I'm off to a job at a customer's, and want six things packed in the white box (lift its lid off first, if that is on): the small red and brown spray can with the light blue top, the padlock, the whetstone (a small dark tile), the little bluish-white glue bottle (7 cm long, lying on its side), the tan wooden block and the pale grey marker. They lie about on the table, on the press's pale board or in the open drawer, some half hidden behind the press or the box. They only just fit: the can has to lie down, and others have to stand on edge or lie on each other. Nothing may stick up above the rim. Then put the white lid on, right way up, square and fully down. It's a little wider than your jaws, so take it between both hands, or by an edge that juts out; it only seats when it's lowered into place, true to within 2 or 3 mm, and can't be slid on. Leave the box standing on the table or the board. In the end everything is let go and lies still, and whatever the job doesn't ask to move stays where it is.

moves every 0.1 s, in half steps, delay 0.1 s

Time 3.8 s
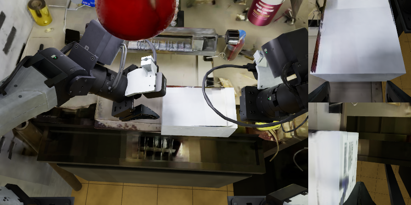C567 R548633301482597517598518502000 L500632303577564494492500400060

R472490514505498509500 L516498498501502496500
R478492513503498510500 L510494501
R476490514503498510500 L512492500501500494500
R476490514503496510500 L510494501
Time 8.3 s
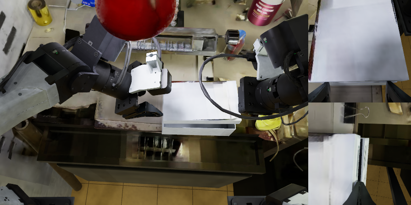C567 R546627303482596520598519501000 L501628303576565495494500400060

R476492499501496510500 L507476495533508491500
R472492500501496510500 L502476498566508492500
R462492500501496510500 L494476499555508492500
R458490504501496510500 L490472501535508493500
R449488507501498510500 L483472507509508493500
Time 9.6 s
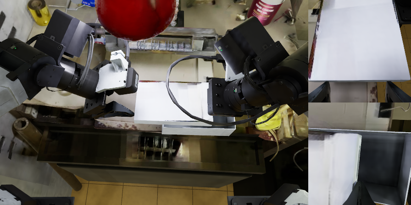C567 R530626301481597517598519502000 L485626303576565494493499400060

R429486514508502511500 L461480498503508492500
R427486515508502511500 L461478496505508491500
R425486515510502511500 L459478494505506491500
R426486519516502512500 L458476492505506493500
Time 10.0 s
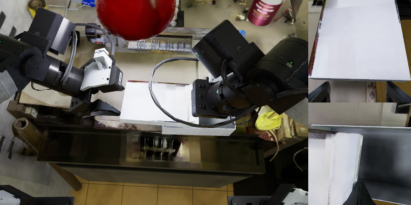C567 R522626300482597516598518501000 L477627304576565493493497400060

R426486519522502511500 L458474488505508491500
R425484523528502512500 L460474486503508492500
R422482532532504514500 L459476482501508492500
R423480538534506513500 L458478478499508492500
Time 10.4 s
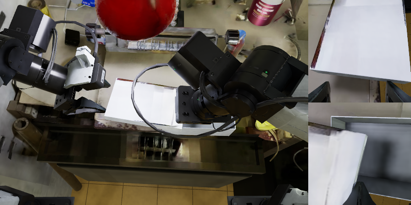C567 R515627297482597518598518503000 L470626306576565495493500400060

R421480542534506513500 L460480474497508490500
R421478544532506514500 L459480470492508489500
R424476545530508514500 L461482467490508489500
R424476545528508514500 L463482465488508490500
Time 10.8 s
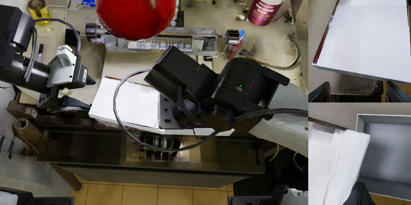C567 R507627297481595524598518505000 L461626307576565498493504400060

R425478543524510513500 L465486465486508490500
R425480541520510511500 L464490463484508490500
R427484541518510512500 L464494461482508488500
R431492536514508512500 L467502456482508488500
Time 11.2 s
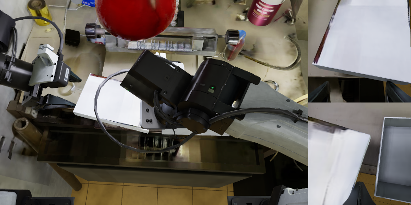C567 R498628297481595526598518505000 L453626308575566499493507401060

R436500534510508511500 L473508453480508489500
R446514534506508511500 L483518454480508489500
R456526533501508510500 L493532452478506489500
R464532529497506510500 L501542449476504487500
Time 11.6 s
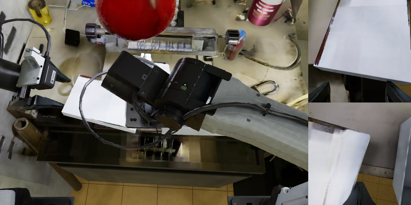C567 R492631298481596523598519503000 L447629309575566499491509401060

R468538533495506511500 L505544453476504489500
R471542535502506512500 L506542459478502489500
R473546534508506511500 L509542462480502489500
R474544532512504510500 L509540462480500489500
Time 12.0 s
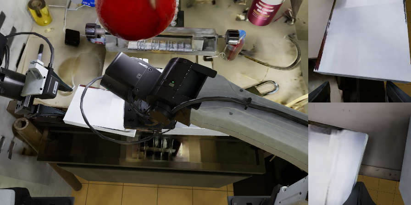C567 R491637297482597515598518500000 L446637307576565497489508401060

R475538534514504510500 L509536464480500491500
R475528536516504512500 L509528466480500491500
R475522538516504512500 L509520466480500491500
R475514538516504512500 L509514464478498491500
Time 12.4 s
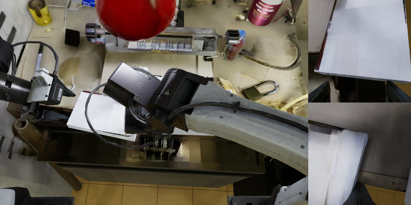C567 R491644297482597514598518500000 L446643307576565497489508401060

R475506536516504512500 L509508462478498491500
R475502536516504510500 L508502460476498489500
R477500536516504510500 L510500458474500490500
R477498536516506510500 L510498454474500490500
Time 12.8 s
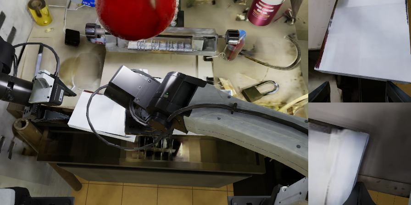C567 R491646297481597514598519500000 L446645308576565498489510401060

R479498535516504510500 L511498454474500490500
R479498535516504510500 L511496454474500490500
R479498535516504510500 L510494456474498490500
R477496536516504510500 L511490462477498491500
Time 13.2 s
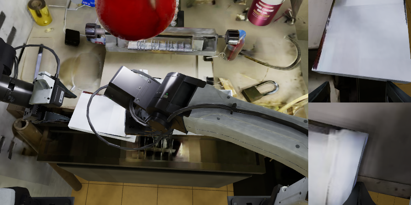C567 R491646297481597514598519500000 L446646307576565497489508401060

R479494533514504510500 L510488468480498491500
R479492525511502508500 L510490474485500492500
R478492515509500509500 L509490480489500494500
R479492511507500509500 L508490485491500493500
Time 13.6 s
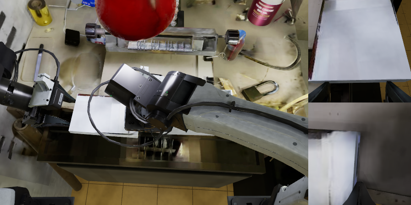C567 R491647300481597518598519498000 L446646304577564494489503401060

R479492509507500509500 L508490485491500493500
R479492509507500509500 L508490485491500495500
R479492509505500509500 L508490485491500495500
R479492509505500509500 L508490485491500495500
R479492509505500509500 L508490485491500495500
R479492509505498509500 L508490485491500495500
R479492509505498509500 L508490485491500495500
R479492509505498509500 L508490485491500495500
R479492509505498509500 L508490485491500495500
R489494508505500505500 L496492486491500495488
R499496506505500503500 L486492488492500497488
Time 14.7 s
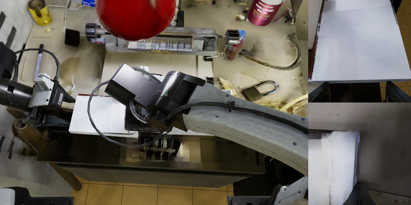C567 R491647300481596518598519498000 L446646304577564494489503401057

R519492503504500497500 L471482492492498499494
R542488500501502490500 L457472496
R544460498501502490500 L467442497
R544432496501502490500 L480424491497504507500
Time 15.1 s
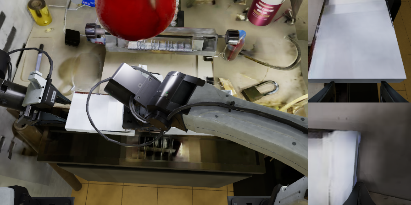C567 R488646301477596519597523499000 L443643305580560494492501400048

R557398486516494500500 L488440498484494514500
R573380473532486510500 L487462508473480520500
R610400476527482508500 L485496533451454525500
R624428490519482503500 L482518557438432529500
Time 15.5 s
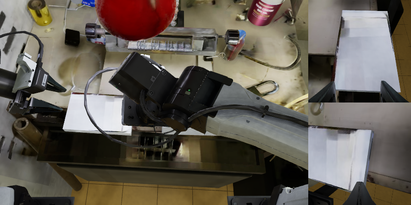C567 R488631299463590525593536507000 L444634308581559496497498400048

R647472523508488489500 L478538586426412531500
R668508542501492476500 L475550609422400534500
R690530541493496467500 L471552623420392534500
R704536529486496462500 L469550632422386536500
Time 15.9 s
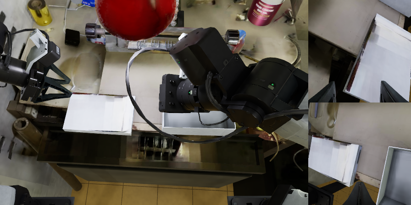C567 R504619306454583532589543514000 L446636317578563502532463413048

R709542506482496458500 L467548638422380536500
R706546484478494459500 L466548642423376538500
R699554467473490455500 L464554645423370538500
R694560458469488454500 L462560645425368539500
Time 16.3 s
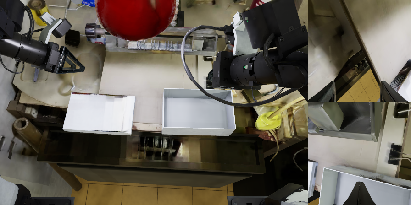C567 R533621318465587534594534509000 L449641335569572510569440460048

R669576467465478451500 L464566643429364541500
R645592481460470447500 L466570640433362542500
R620616507453456444500 L467564632442358547500
R615622526453450444500 L466558626449354550500
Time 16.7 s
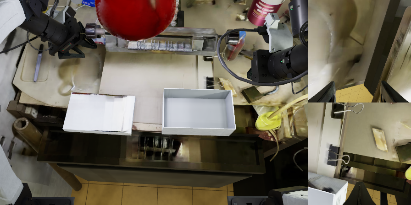C567 R557631324480594526598518512000 L454649355553583513579445527048

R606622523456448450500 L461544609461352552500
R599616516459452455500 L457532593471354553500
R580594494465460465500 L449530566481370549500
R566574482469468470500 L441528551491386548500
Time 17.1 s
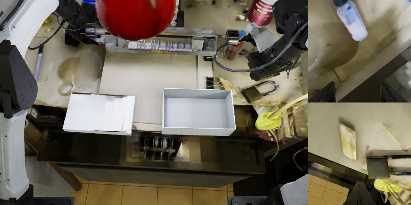C567 R568652335494600508594503533000 L461655373532593519553466578048

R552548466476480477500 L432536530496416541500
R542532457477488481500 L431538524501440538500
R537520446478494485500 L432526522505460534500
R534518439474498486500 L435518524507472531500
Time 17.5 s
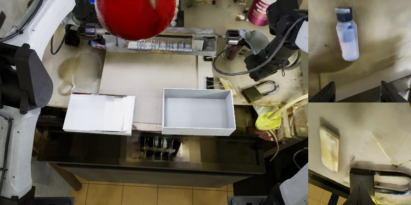C567 R571659339499600508590497543000 L462660376517597519526477594048

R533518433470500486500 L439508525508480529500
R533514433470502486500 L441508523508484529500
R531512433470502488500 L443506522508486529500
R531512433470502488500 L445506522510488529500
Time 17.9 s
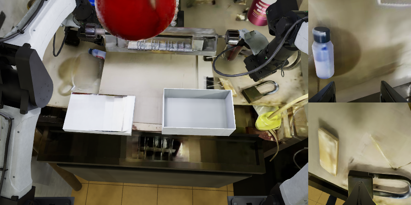C567 R572660340500600509590496544000 L461661376515597519522478595048

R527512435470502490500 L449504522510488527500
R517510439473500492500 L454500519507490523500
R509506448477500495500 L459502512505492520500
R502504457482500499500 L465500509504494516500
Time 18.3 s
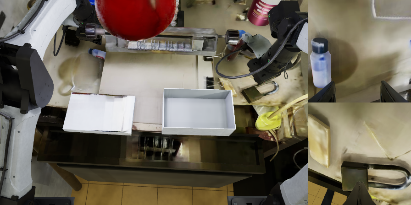C567 R575661336504600504590495543000 L458662378509597522520476595048

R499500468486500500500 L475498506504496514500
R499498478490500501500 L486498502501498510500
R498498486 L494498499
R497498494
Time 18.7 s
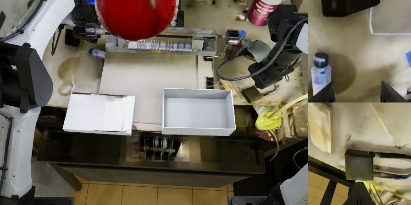C567 R576661332505600497590497544000 L454662380502597524519476595048

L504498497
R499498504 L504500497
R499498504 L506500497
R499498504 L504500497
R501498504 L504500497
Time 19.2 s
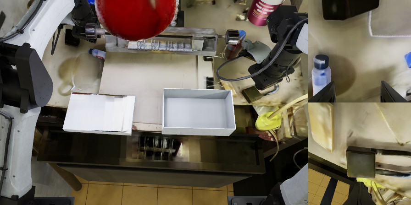C567 R576661331505600496590497544000 L454662380501597524519476595048

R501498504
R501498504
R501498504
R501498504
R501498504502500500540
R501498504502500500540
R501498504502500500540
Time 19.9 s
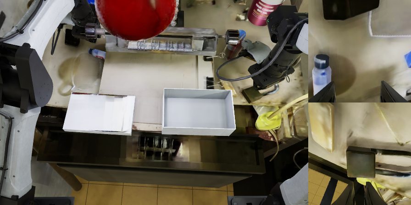C567 R576661331505600496590497544026 L454662380501597524519476595048

R501498504502500500526
R501498504502500500518
R501498504502500500506
hold
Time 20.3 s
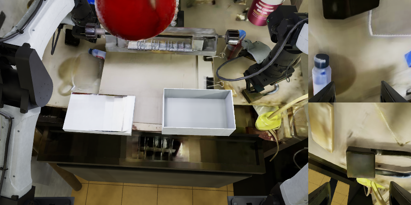C567 R576661331505600496590497544064 L454662380502597524519476595048

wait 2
R500502502
R500506502
R502520502
R504536499
R503558495500500500500
